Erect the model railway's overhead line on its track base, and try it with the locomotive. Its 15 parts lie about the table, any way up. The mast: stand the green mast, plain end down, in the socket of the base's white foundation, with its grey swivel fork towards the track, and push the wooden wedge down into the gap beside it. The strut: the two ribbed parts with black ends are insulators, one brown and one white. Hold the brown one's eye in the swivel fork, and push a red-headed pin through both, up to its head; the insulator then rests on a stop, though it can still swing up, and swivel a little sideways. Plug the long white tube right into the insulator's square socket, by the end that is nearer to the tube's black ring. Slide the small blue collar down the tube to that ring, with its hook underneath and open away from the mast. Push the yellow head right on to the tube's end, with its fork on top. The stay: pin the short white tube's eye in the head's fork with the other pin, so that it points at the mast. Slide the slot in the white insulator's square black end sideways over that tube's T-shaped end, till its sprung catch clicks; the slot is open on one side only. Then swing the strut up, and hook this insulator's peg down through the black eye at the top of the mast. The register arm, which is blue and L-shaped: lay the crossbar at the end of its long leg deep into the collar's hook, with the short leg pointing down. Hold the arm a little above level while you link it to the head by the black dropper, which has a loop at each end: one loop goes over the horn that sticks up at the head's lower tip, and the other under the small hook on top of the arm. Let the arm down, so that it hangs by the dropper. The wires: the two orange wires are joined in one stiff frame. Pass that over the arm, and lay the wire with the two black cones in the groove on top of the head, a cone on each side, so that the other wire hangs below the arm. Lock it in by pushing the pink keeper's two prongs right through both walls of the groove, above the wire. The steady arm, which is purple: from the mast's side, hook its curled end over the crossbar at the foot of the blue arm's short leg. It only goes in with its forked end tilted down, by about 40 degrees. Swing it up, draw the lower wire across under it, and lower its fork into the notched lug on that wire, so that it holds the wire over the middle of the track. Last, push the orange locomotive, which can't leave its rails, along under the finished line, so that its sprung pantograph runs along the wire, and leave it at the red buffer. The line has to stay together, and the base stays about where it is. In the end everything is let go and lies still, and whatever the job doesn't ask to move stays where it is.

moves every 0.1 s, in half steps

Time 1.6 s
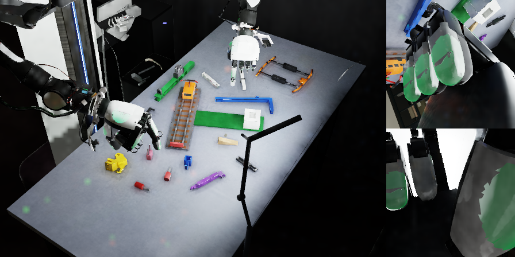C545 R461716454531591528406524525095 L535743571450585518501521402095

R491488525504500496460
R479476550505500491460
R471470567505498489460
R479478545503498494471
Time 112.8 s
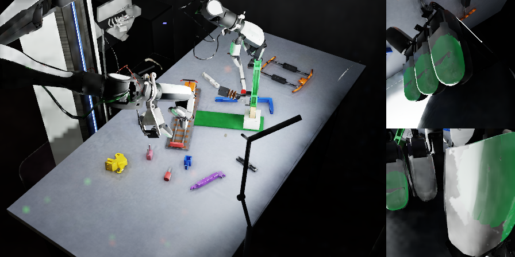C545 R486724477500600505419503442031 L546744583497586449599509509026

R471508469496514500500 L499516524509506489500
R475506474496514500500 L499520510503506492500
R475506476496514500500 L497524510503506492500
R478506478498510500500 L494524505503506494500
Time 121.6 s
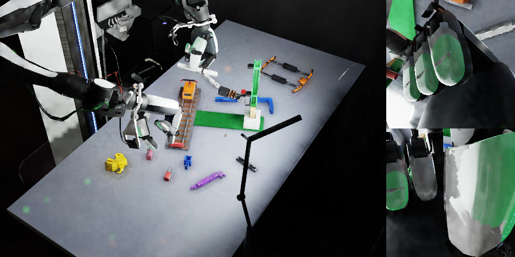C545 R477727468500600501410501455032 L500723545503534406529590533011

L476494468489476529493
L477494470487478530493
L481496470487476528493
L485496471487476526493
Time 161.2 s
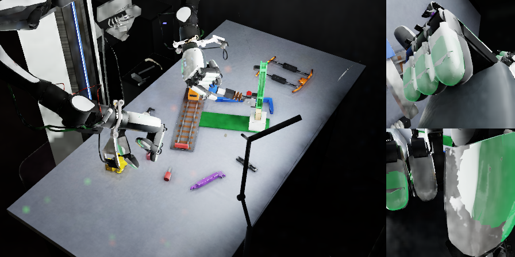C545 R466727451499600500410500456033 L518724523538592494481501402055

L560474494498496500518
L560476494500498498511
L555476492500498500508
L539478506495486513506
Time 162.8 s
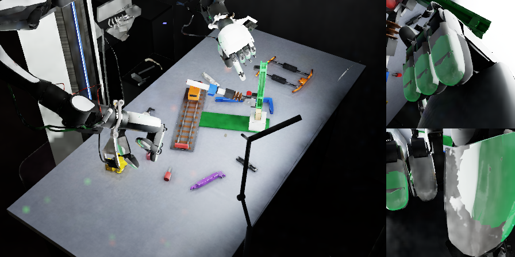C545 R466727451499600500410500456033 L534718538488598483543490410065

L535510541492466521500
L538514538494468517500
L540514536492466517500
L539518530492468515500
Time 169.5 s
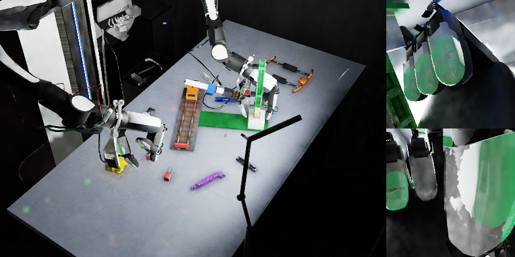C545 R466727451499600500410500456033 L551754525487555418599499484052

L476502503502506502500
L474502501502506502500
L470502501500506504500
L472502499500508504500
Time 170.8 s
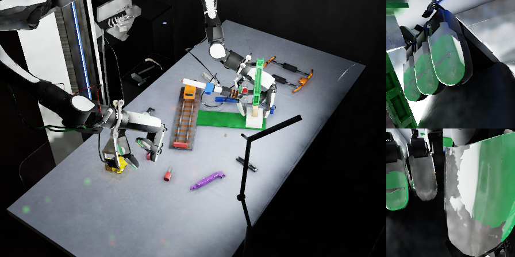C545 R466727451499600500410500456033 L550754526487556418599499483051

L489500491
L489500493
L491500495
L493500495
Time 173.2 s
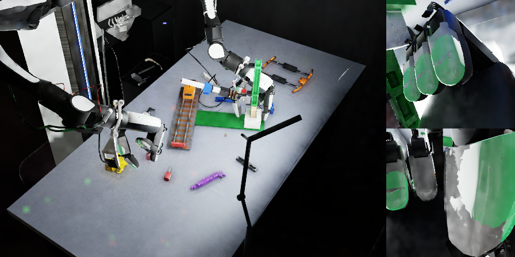C545 R466727451499600500410500456033 L547754524483555418598500480065

hold
hold
hold
R499500506506514503524 L504490518
R497500512511528507524 L506480536
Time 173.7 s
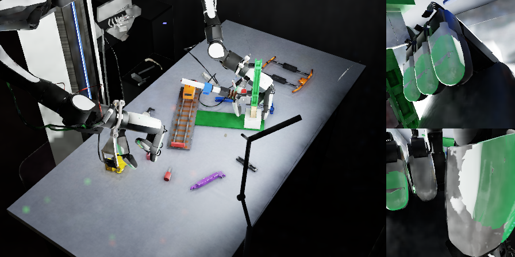C545 R465728452497600504408498461041 L547753525483555418598500480066

R500498514509532507520 L514464555499492506500
R499496510507530505512 L519452566497484510500
R499496506504522502508 L518456556495484511500
R495498507506524499506 L513460549493478513500
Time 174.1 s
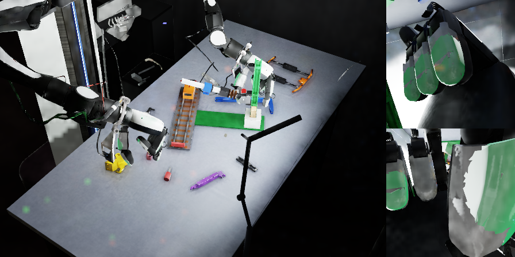C545 R465728454494599511402497480052 L549747535487552416599507489066

R491502509508532501505 L509464545492472519500
R489504509508536499505 L500466538490468523500
R491504511508536495505 L497466532489468525500
R483508514510538495500 L497468526486468524500
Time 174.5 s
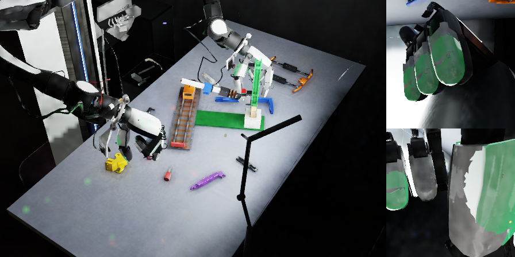C545 R464728456499598519400499504053 L548742542496546411597523508066

R481510514508538495500 L494470523486468524500
R478512518509536493500 L494472519486468524500
R476514521509534489500 L494474515484468524500
R470516519507532487500 L495476511484468522500
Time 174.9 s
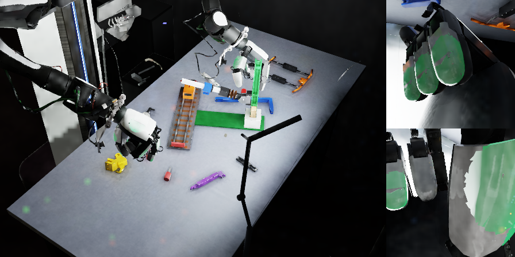C545 R460731459510596527405502530053 L546738545509538408588540525066

R464518520505532489500 L495478509484468522500
R458518525509534489500 L492480503484468522500
R457518529511534487500 L492480501486468522500
R457520533511532487500 L492482499486468522500
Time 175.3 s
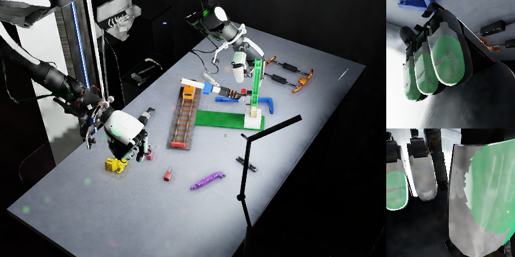C545 R452735464525592530415506552053 L545735546524532408574555539066

R460520536510530485500 L494484497484468522500
R464522540514528484500 L491486493486470522500
R464526544518528484500 L489488491486470522500
R466532542520526484500 L491488489486468522500
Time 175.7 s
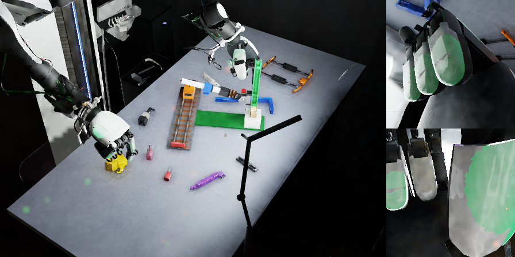C545 R445739470542585532429509570053 L544733546540528413555569547066

R464538542520526484500 L491488491486468524500
R474556537517522488500 L489490489488472521500
R484570536513518491500 L491490487488474519500
R493562531511510493500 L493494491492480515500
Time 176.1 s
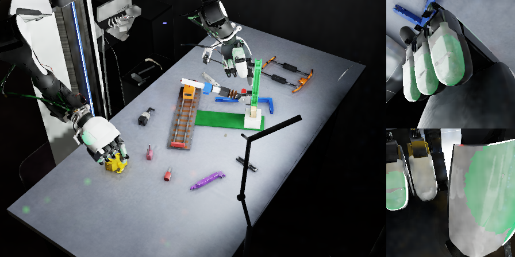C545 R441748476554577534440507580053 L542731545553528420535579550066

R498536520506504497500 L493492491492478517500
R501514508 L491492491490474519500
L491490487488470523500
L488490485488470523500
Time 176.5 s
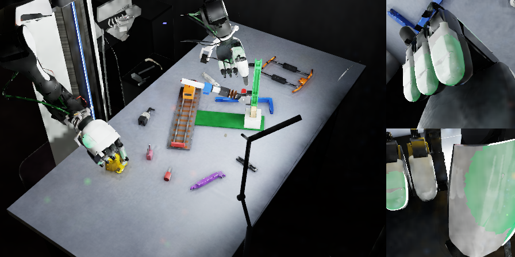C545 R440751478554576535441505581053 L541730544563531429514586550066

L488490485488470523500
L488490485489470525500
L489490487489470525500
L491488487488470523500
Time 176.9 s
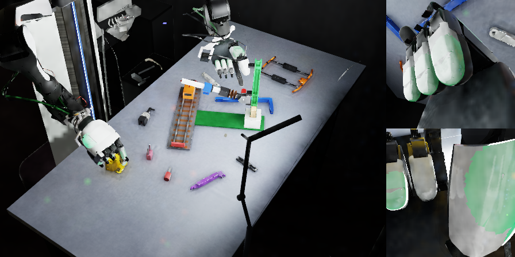C545 R440751478555576535441505581053 L539729542572537442489589544066

L489490487488472523500
L489490487489472525500
L491488487489470525500
L491486487489470525500
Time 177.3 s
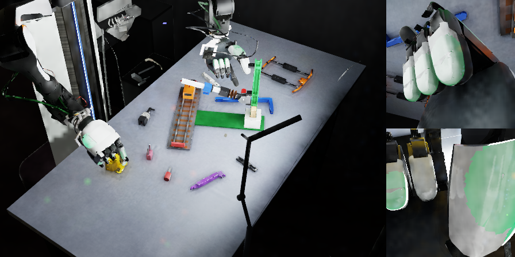C545 R440751478555576535441505581053 L537727541576546454466588532066

L491486487489470525500
L491488487489470525500
L491488487491472525500
L491486487491472525500
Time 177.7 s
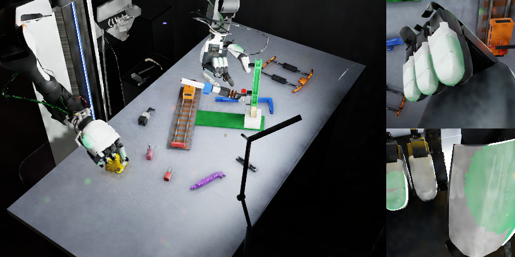C545 R440751478555576535441506581053 L535726539575557467445582517066

L493484487489470525500
L493484487489470525500
L495484487491472525500
L495484487490474523500
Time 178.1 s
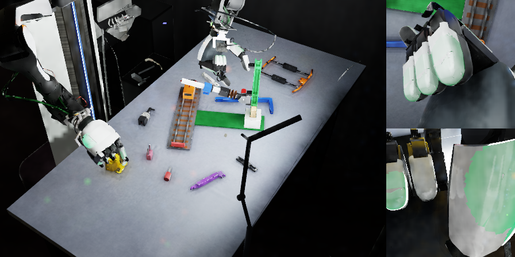C545 R440751478555576535441506581053 L533723538570568479430571500066

L497488488494482515500
L497488490494482515500
L497486490492478519500
L497486490492482517500
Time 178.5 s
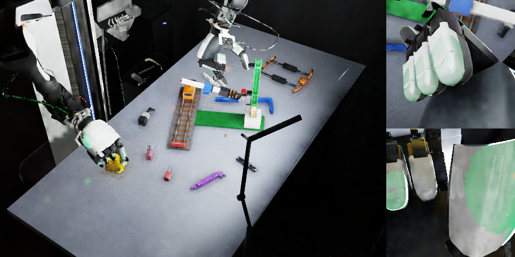C545 R440751478555576535441506581053 L532722537564576485423562488066

L501490492495492509500
L504494496
L504496498
L500498496
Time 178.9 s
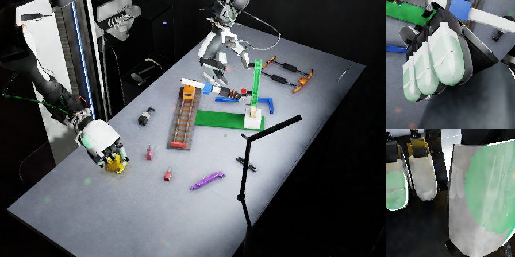C545 R440751478555576535441506581053 L532721537562577486422560485066

L500498496
hold
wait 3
R502510502
R506518503500502500500
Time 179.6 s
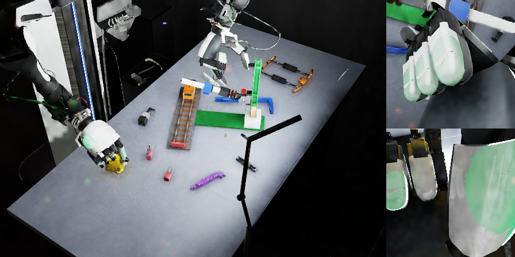C545 R441752477555577534441506581053 L532721536562577486422560485066

R509522505
R509518507
R507516507
R504512504
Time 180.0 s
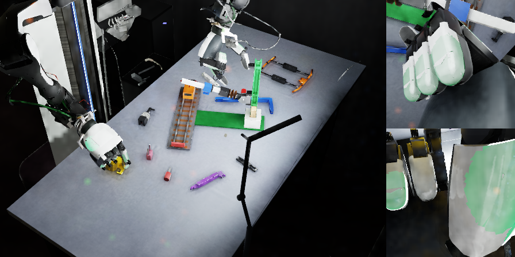C545 R442755478555577534442506581053 L532721536562577486422560485066

R505512506
R504514504
R505514506
R502508504
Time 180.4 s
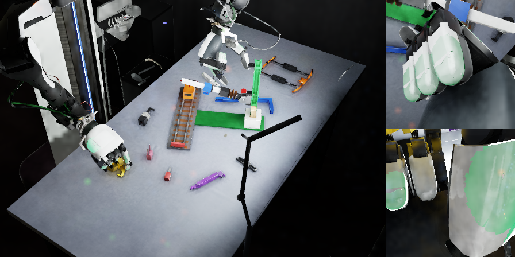C545 R443757478556576533442507581054 L532721536562577486422560485066

R500506504
R501506506
R501506506
R501506506
R499506506
R501506506
R500506504
R499506506
R499506506
R501506506
R500506504
R499506506
R498508504502500502472
R498510504502500502472
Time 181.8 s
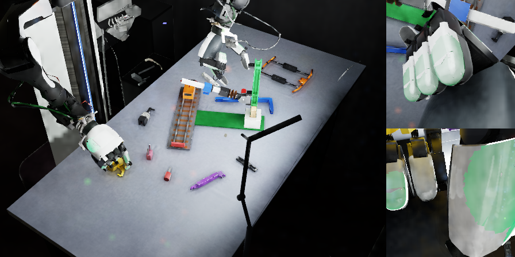C545 R443757478556576533442507581048 L532721536562577486422560485066

R498510504502500502481
R496508502502500502488
R496508502502500502488
R498508502502500502488
R498508502
R498508502
R498508502
R498508502
R498508502
R498508502
R498508502
R498508502
R498508502
R498508502
R496508500
R496508500
R498508502
R498484500
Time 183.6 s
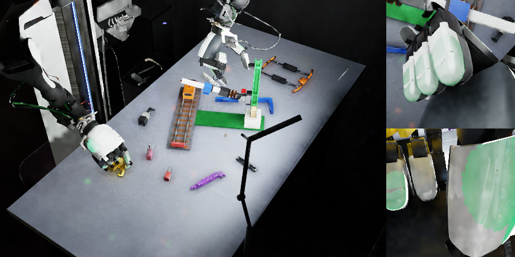C545 R443757478556576534442507581045 L532721536562577486422560485066

R496460498
R501428508506508503490
R511400513512514503490
R522410532522518502490
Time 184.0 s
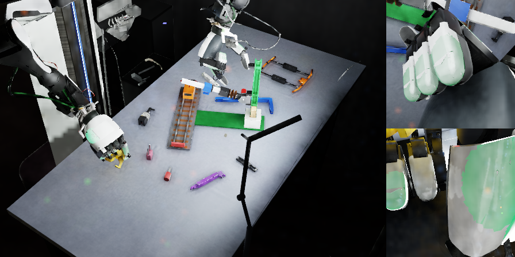C545 R443746481555576535448498586045 L532721536562577486422560485066

R521430542528520503490
R519452548534520502490
R521462550536518500490
R518470536532522503490
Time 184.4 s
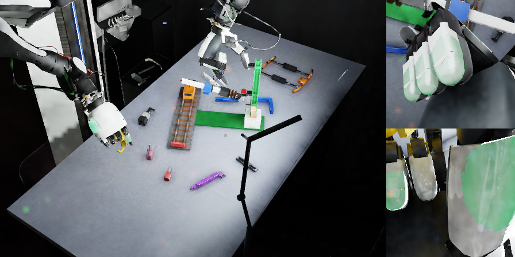C545 R446739489557569544462475589045 L532721536562577486422560485066

R519476528533522505490
R521480526533522505490
R523484524533522505490
R522486518531522505490
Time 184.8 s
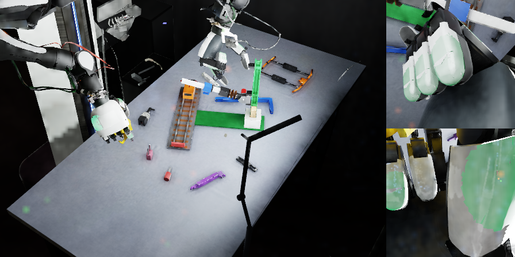C545 R449736496561562550478452585045 L532721536562577486422560485066

R522488518531520507490
R523486524533518507490
R525484526533518507490
R527480529533516507490
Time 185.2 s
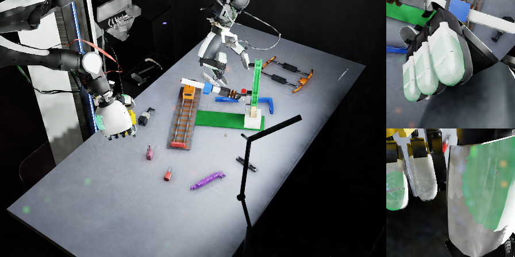C545 R452733502563553557492432573045 L532721536562577486422560485066

R529478531535514506490
R532474533535514506490
R532472535535512508490
R534468537537510506490
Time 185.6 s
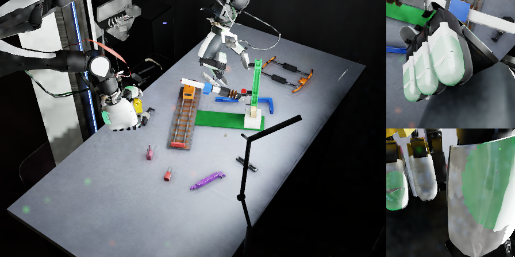C545 R457728510566541563502415553045 L532721536562577486422560485066

R536468536537512506490
R542466534537512506490
R544464536537512508490
R548466535535512508490
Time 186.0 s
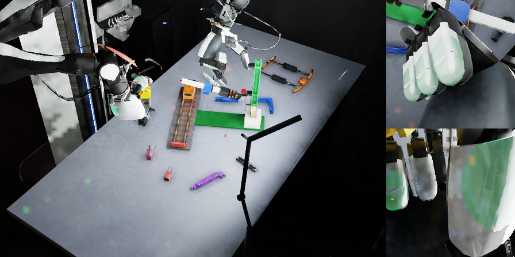C545 R464721518569527567510404527045 L532721536562577486422560485066

R550468535533512511490
R552476533532514513490
R551482529530514513490
R536492520519510510490
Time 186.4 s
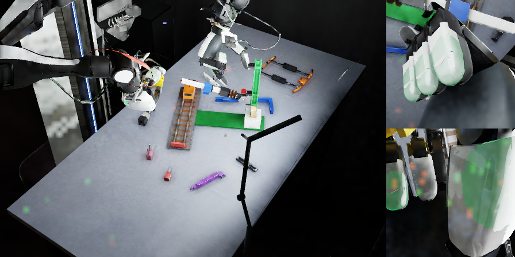C545 R474716525574518565519402505045 L532721536562577486422560485066

R533500511511506507490
R531502507509504505490
R529504505507504505490
R525504505505504506490
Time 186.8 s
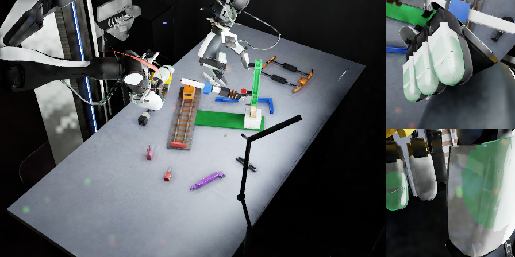C545 R479715526575516564522403499045 L532721536562577486422560485066

R519504504504502504490
R517502504504502504490
R514502502
R514502502504502504490
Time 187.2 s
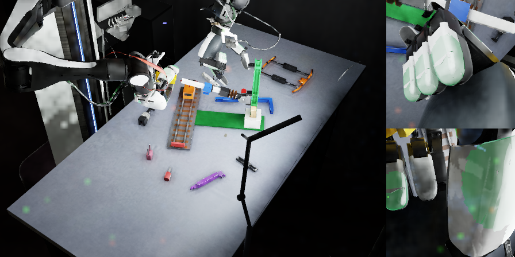C545 R483716527576516563524403496045 L532721536562577486422560485066

R514502502504502504490
R508502501
hold
hold
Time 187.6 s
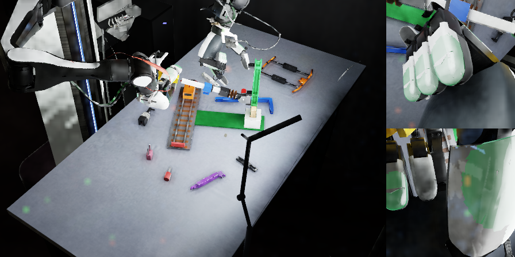C545 R484716527576516563525403494045 L532721536562577486422560485066

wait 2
R500500502488498505490
R502500504477496511490
R503496510471492513490
R504494516471490513490
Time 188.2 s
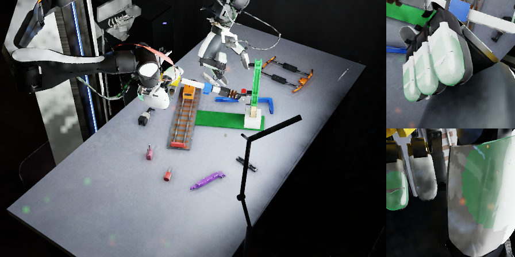C545 R485717526574531559532406509045 L532721536562577486422560485066

R502498516471490515490
R500500514471490515490
R501500514469490515490
R503500512469492515490
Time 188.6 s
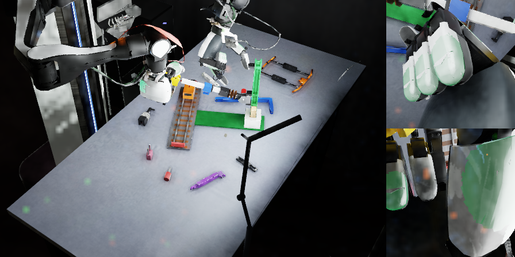C545 R485717527567551554541414529045 L532721536562577486422560485066

R503498514483494510490
R501498512494496503490
hold
hold
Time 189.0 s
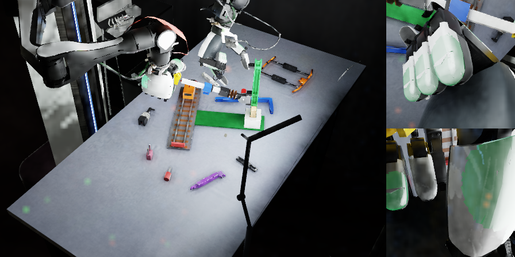C545 R485717529565555553543416535045 L532721536562577486422560485066

hold
R506498497498498500490
R512496499
R512496499
R506496501
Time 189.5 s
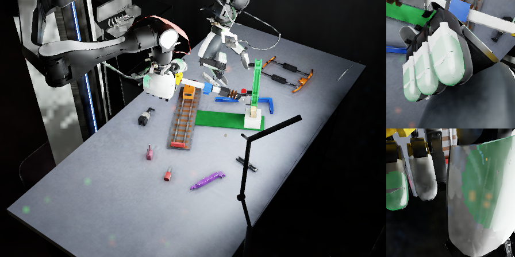C545 R487717528564556553543417535045 L532721536562577486422560485066

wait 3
R504500502
R504500504500498502490
R504500502
hold
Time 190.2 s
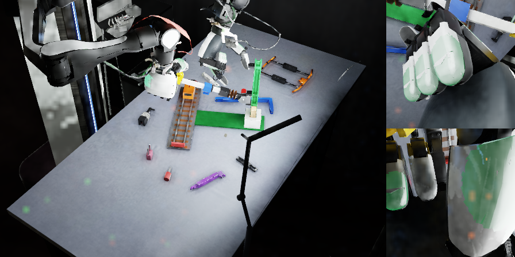C545 R487717529564556553543417536045 L532721536562577486422560485067

R506502499
R510506499
R514504499
R516500500
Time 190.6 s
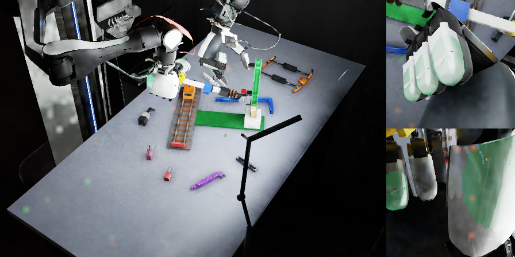C545 R489717528563556553543417536045 L532721536562577486422560485067

R514498500
R506500501
hold
hold
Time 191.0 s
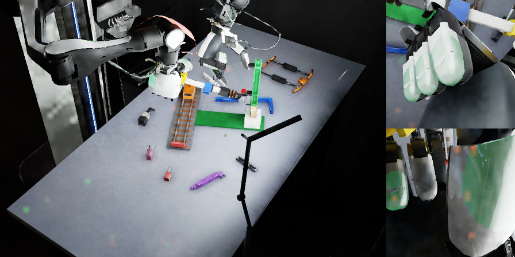C545 R490717528563556553543417536045 L532721536562577486422560485067

hold
R504498500501498508490
R508496499503496512490
R512496499501504508490
R512498499496512500490
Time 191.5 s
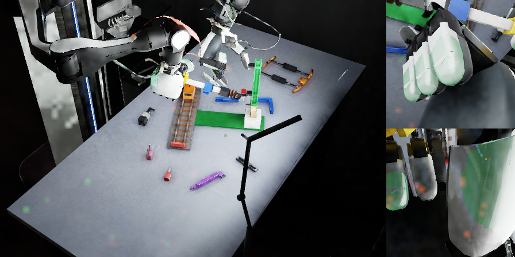C545 R492716528561559553548419535045 L532721536562577486422560485067

R506500499497506494490
R500502502499498490490
R502502502502496496490
R504502500502496504490
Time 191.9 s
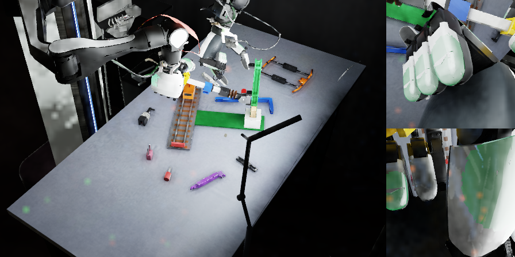C545 R492716528563557553545418536045 L532721536562577486422560485067

R504502500
hold
hold
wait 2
R504498500502500504490
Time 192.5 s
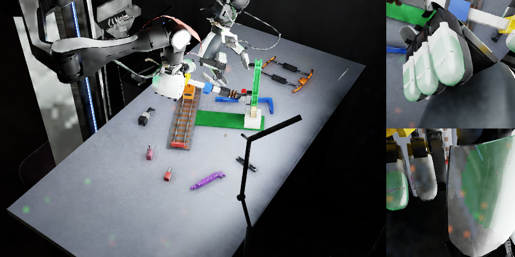C545 R493717528561558553546419535045 L532721536562577486422560485067

R508498499503502506490
R510500497500506500490
R508504495497506492490
R508504495499498490490
